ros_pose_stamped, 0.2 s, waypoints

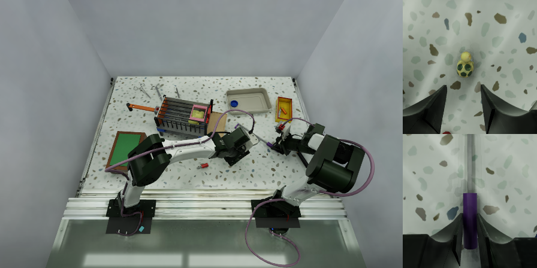R 289 -350 19, 49 59 -64, 76 -65 0, 18. L 218 -135 53, 27 -48 -83, -87 -49 0, 44. Camera -113 11 860, 49 0 -87, 0 -100 0
right_pose: {position: {x: 0.2886, y: -0.3498, z: 0.0194}, orientation: {x: -0.822, y: -0.381, z: -0.382, w: 0.179}}
right_gripper: {position: 0.0179}
left_pose: {position: {x: 0.2184, y: -0.1350, z: 0.0530}, orientation: {x: 0.826, y: -0.485, z: 0.249, w: 0.144}}
left_gripper: {position: 0.0437}

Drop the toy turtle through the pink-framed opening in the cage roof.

right_pose: {position: {x: 0.2885, y: -0.3497, z: 0.0194}, orientation: {x: -0.822, y: -0.381, z: -0.382, w: 0.179}}
right_gripper: {position: 0.0000}
left_pose: {position: {x: 0.2221, y: -0.1458, z: 0.0372}, orientation: {x: 0.831, y: -0.469, z: 0.261, w: 0.145}}
left_gripper: {position: 0.0444}
